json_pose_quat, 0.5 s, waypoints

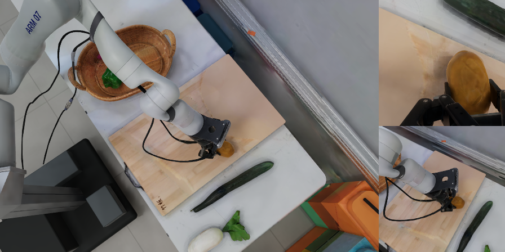R 664 -163 68, 45 -27 -85, -53 -85 -1, 50. Camera 531 -313 1102, 4 23 -97, 99 -16 0
{"arm": {"position": [0.664, -0.163, 0.068], "rotation": [0.072, 0.925, -0.265, 0.262], "gripper": 0.050}}

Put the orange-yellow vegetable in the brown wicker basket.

{"arm": {"position": [0.664, -0.165, 0.099], "rotation": [0.075, 0.925, -0.262, 0.263], "gripper": 0.008}}
